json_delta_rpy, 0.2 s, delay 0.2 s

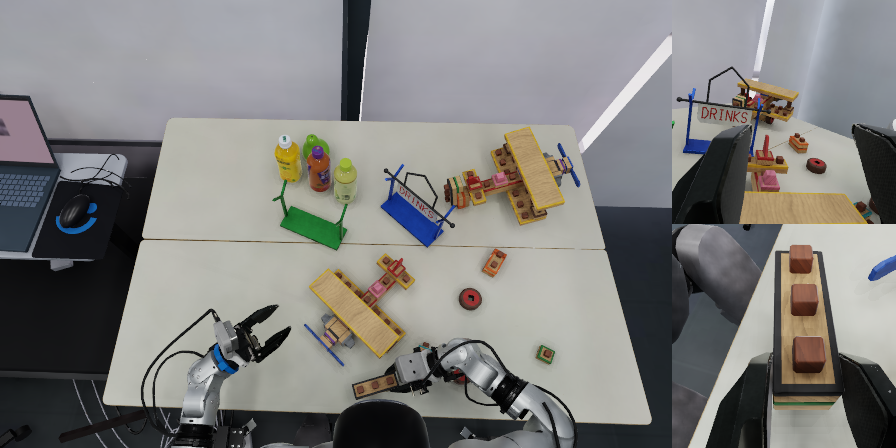R 160 -51 69, -22 75 -62, 96 27 -2, 31. L 246 169 234, 56 -79 23, -82 -53 21, 49. Camera 41 49 1048, 44 2 -90, 2 -100 -2

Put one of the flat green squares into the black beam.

{"right": {"position": {"x": -1.1, "y": -0.8, "z": -5.4}, "rotation": {"roll": -1.2, "pitch": -0.5, "yaw": 0.1}, "grip": 0.20}, "left": {"position": {"x": 0.9, "y": 1.9, "z": -0.8}, "rotation": {"roll": 0.3, "pitch": 0.3, "yaw": 0.6}, "grip": 0.61}}
